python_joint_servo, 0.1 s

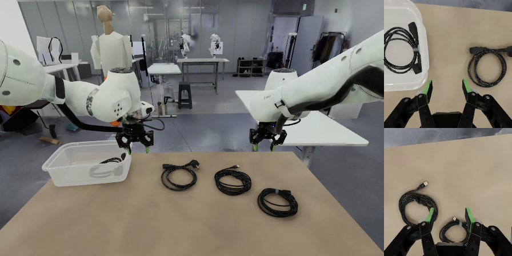R joints 23 9 -17 -114 0 133 13, 630 -342 142, 20 -2 -98, -9 -100 1, 61. L joints -11 8 -12 -111 10 130 -33, 600 189 148, 21 2 -98, 12 -99 0, 63. Camera -69 -30 578, 90 0 -43, 0 -100 0
right.servo_j([0.405, 0.160, -0.291, -1.988, 0.001, 2.329, 0.234])
right.gripper.move(0.061)
left.servo_j([-0.183, 0.148, -0.202, -1.942, 0.170, 2.274, -0.571])
left.gripper.move(0.063)

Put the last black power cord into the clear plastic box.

right.servo_j([0.367, 0.154, -0.310, -2.005, 0.019, 2.342, 0.166])
left.servo_j([-0.212, 0.179, -0.211, -1.923, 0.199, 2.274, -0.632])
